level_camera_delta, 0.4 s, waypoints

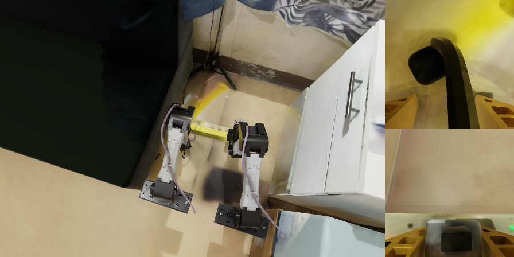R 250 1249 350, 15 77 62, 97 -1 -23, 36. L -62 1301 290, -8 97 22, 95 1 32, 52. Camera 1321, 1 96 28, 100 -1 0

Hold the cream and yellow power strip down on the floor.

R500500500500500500486 L501475505501500500501
